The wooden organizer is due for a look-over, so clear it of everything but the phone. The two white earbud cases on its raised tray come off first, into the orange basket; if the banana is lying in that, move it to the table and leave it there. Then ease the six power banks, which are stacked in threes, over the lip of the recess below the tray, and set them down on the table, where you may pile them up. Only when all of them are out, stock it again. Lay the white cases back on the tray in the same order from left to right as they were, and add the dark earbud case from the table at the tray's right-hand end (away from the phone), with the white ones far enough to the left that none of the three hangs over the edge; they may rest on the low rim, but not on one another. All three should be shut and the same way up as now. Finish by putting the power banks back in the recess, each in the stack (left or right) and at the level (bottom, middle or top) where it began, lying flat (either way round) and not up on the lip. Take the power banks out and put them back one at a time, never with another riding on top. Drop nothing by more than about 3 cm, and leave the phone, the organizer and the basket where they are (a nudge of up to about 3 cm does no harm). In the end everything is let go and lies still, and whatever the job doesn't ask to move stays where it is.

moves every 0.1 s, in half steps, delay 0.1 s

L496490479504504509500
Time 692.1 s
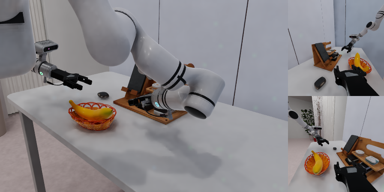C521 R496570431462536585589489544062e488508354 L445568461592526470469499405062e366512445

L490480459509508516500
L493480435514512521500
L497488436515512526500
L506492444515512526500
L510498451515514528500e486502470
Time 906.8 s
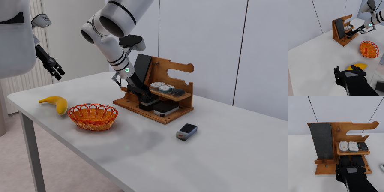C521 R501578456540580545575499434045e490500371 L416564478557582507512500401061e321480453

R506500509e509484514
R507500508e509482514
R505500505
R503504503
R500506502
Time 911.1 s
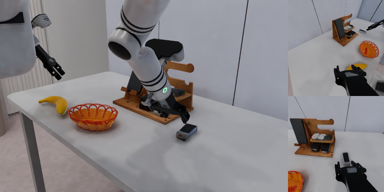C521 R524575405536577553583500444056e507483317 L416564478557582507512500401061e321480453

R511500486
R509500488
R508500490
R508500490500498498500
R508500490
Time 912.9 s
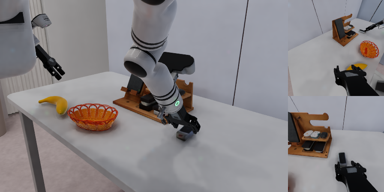C521 R531583405537577553583499444056e506487319 L416564478557582507512500401061e321480453

R501516516
R499514514
R495512513
R497510514
R497510512
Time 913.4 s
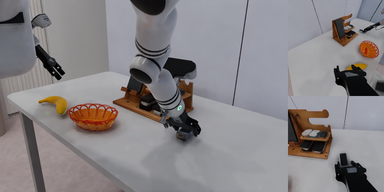C521 R533587408536577554583499445056e506489322 L416564478557582507512500401061e321480453

R496508509
R496508507
R498508508
R496504507500500500468
R494500507502500500468
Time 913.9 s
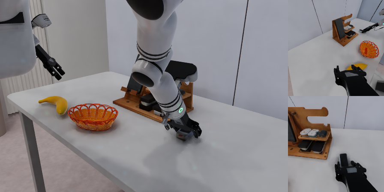C521 R533589409536577553583499445050e505490323 L416564478557582507512500401061e321480453

R495500505502500500480
R495502503500500502486
R495500503500500502486
R496500501500498500486
hold
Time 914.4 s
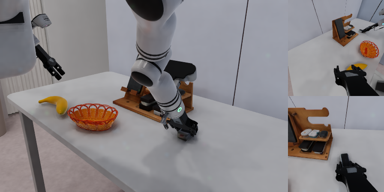C521 R533589410535577554583500445038e506490324 L416564478557582507512500401061e321480453

hold
hold
hold
R495476505
R488452510500502500490
R474452525500506498490
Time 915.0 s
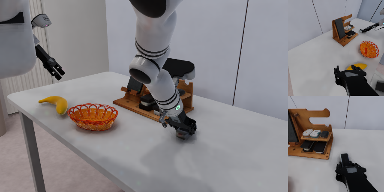C521 R531586410535577554583501445038e506490324 L416564478557582507512500401061e321480453

R460468532498508498490
R444476541500506500490
R443476547502506500490
R445478548502508500490
R442476549502508500490
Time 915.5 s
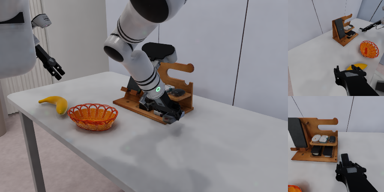C521 R521578418540577550579499439038e506492331 L416564478557582507512500401061e321480453

R448480554502508500490
R456488554502506500490
R463490547502504500490e470532545
R470492536502504502490e472526535
R478496526
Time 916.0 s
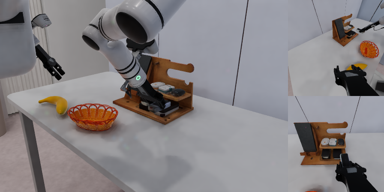C521 R511575429543576548575499434038e501500343 L416564478557582507512500401061e321480453

R489500524500502500490
R497502522
R495502522
R496502520502502500490
R496502518
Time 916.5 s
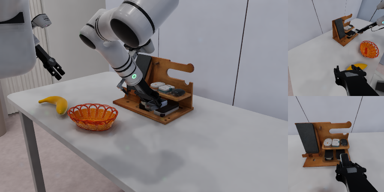C521 R509576434544577547573500432038e498502349 L416564478557582507512500401061e321480453

R496502518
R498500518
R496498518
R496498511
R496498507
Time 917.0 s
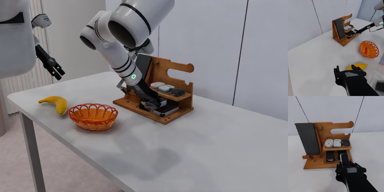C521 R508576437544577547573500432038e497503351 L416564478557582507512500401061e321480453

R499498504
R499498504
R499498504
R499498504
R501498504
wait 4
R510510510
R518520520500502500490
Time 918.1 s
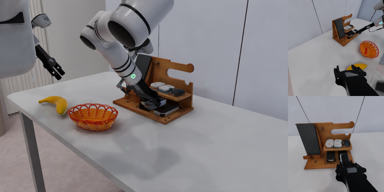C521 R509577438544576547573500432038e497502352 L416564478557582507512500401061e321480453

R524514530
R522504533
R522498531
R513500517
R509500514
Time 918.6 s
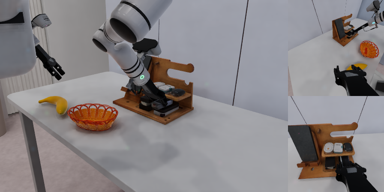C521 R515579444544576547573500431038e497501357 L416564478557582507512500401061e321480453

R512502513
R512500513
R508500512
R506500509
R506500509
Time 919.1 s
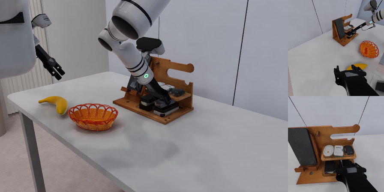C521 R518579448544576547573500431038e497500359 L416564478557582507512500401061e321480453

R505502507
R503504505
R500506502
R500506502
R498504502
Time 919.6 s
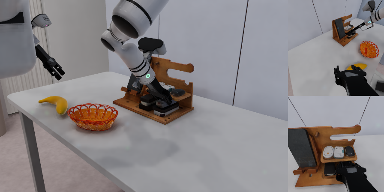C521 R519580449544576547573500431038e497500361 L416564478557582507512500401061e321480453

R498502500500500500514
R498500500500500500510
R498502498500500500507
hold
hold
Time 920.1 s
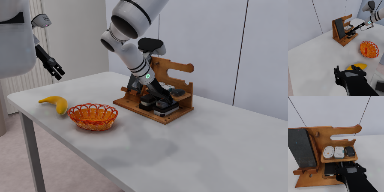C521 R519580449544576547573500431048e497500360 L416564478557582507512500401061e321480453

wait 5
R497494497
R493488492
R493478486
R494472480
R489466477
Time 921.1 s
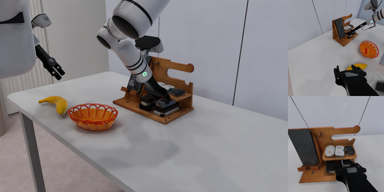C521 R516577447544576547573501432048e498500359 L416564478557582507512500401061e321480453

R487464473
R484454470
R482444468
R485448472498502498514
R492460478498502498514e502502490
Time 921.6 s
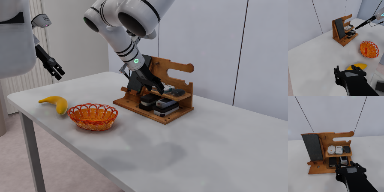C521 R510564440544576547573500432052e500498355 L416564478557582507512500401061e321480453

R498478489500500500509e500504492
R501494496
R503500497
R504498499
R504498499
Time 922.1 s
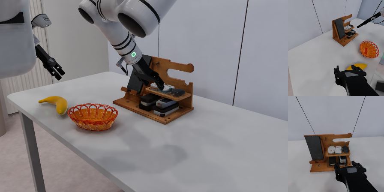C521 R509561439544577547573500432061e501498354 L416564478557582507512500401061e321480453

R504498499
hold
hold
hold
hold
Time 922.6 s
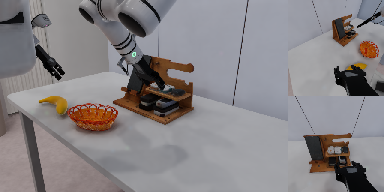C521 R509561439544576547573500432061e501498354 L416564478557582507512500401061e321480453

hold
hold
hold
hold
hold
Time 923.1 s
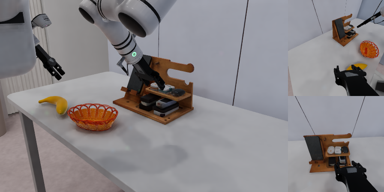C521 R509561439544576547573500432061e501498354 L416564478557582507512500401061e321480453

done
